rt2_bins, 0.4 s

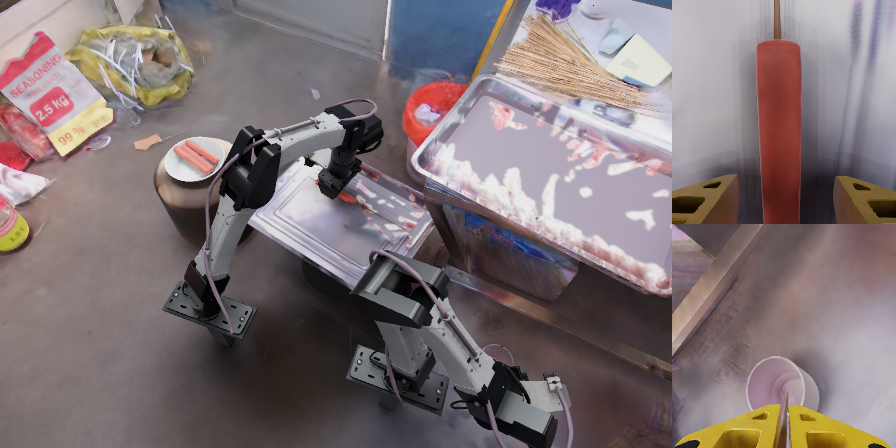R 61 -471 271, 61 -46 -64, -78 -50 -38, 2. L 390 57 292, 7 16 -98, 97 -24 3, 39. Camera -292 -201 1208, 52 20 -83, 35 -94 0

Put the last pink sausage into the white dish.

0 128 128 127 127 127 128 147 128 128 129 127 128 128 179
